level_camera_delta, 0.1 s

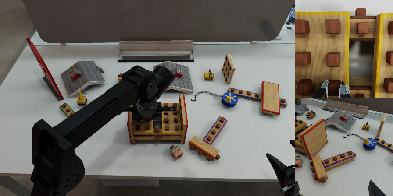R 306 486 234, -42 31 85, 90 1 44, 75. L -19 600 415, -1 96 26, 100 1 -1, 15. Camera 701, -3 77 64, 100 3 0

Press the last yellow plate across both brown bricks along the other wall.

R500500500500500500501 L500501500499500500509
